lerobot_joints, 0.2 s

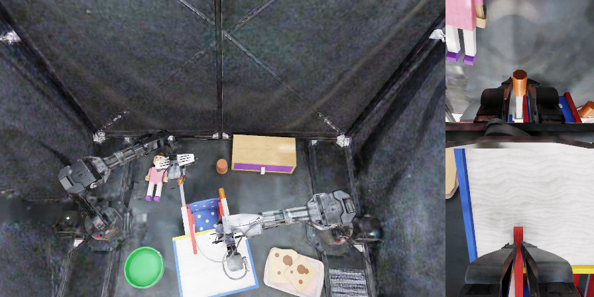R joints 9 16 -14 3 88 -95, -74 -37 182, -6 -2 -100, -23 97 -1, 2. L joints 43 7 12 -22 82 124, 169 161 135, -41 -11 -91, 23 -97 2, 19. Camera -231 -23 1260, 43 1 -90, 2 -100 0
{"right_j1.pos": 9.4, "right_j2.pos": 16.4, "right_j3.pos": -14.1, "right_j4.pos": 3.0, "right_j5.pos": 87.7, "right_j6.pos": -94.6, "right_grip.pos": 3, "left_j1.pos": 43.1, "left_j2.pos": 7.5, "left_j3.pos": 12.1, "left_j4.pos": -21.8, "left_j5.pos": 81.6, "left_j6.pos": 123.8, "left_grip.pos": 29}

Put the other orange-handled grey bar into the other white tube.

{"right_j1.pos": 9.3, "right_j2.pos": 17.2, "right_j3.pos": -14.3, "right_j4.pos": 2.9, "right_j5.pos": 88.2, "right_j6.pos": -94.5, "right_grip.pos": 4, "left_j1.pos": 42.5, "left_j2.pos": 7.8, "left_j3.pos": 11.9, "left_j4.pos": -21.6, "left_j5.pos": 81.7, "left_j6.pos": 122.9, "left_grip.pos": 58}
